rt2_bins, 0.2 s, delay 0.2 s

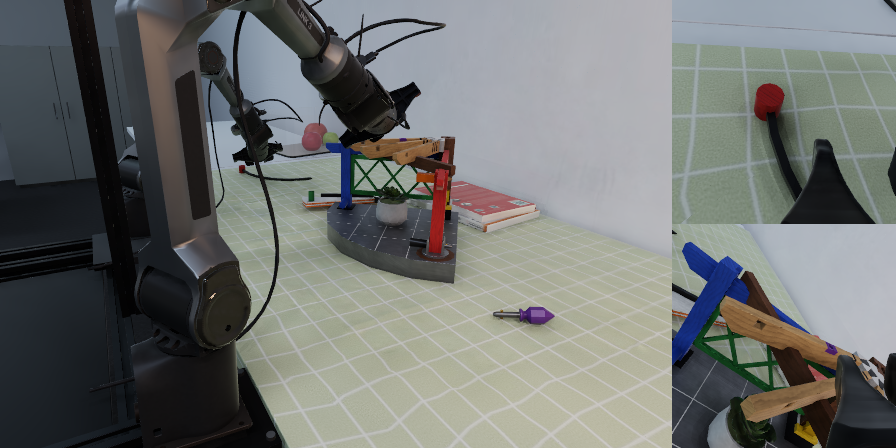R 384 -12 241, 65 73 -22, 67 -41 61, 18. L 351 637 54, 24 84 -48, 97 -18 18, 33. Camera -46 -676 337, 42 84 -34, 89 -45 0

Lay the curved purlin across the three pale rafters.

0 128 128 128 128 128 128 209 123 131 126 130 135 130 169
